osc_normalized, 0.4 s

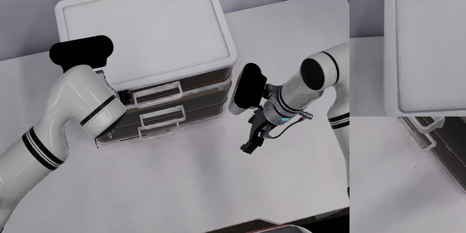R 361 -167 147, 6 20 -98, 85 -52 -6, 63. L 456 123 269, 42 1 -91, 1 -100 -1, 62. Camera 95 69 1068, 35 -8 -93, -23 -97 0

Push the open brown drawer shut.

[0.000, 0.000, 0.000, 0.000, 0.000, 0.000, -1.00, -0.012, 0.005, -0.004, 0.000, 0.000, 0.000, -1.00]
